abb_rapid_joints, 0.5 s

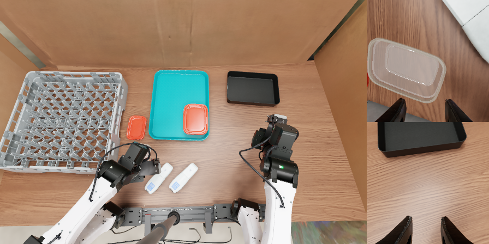R joints -16 57 54 -44 -1 0, 286 -341 234, 68 -22 -70, -29 -96 2, 21. L joints -32 64 45 -57 -7 54, 193 151 117, 25 -3 -97, -97 -7 -25, 34. Camera 54 -33 945, 37 0 -93, -4 -100 -1
T_ROB_R: MoveAbsJ [-15.5,57.1,54.2,-44.0,-0.7,0.2], vmax, fine, tool0;
T_ROB_R: g_MoveTo 21.2;
T_ROB_L: MoveAbsJ [-32.0,63.6,44.9,-56.9,-6.8,54.2], vmax, fine, tool0;
T_ROB_L: g_MoveTo 34.2;

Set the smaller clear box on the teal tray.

T_ROB_R: g_MoveTo 22.3;
T_ROB_L: MoveAbsJ [-25.5,60.0,39.0,-53.4,-5.6,71.3], vmax, fine, tool0;
T_ROB_L: g_MoveTo 34.4;
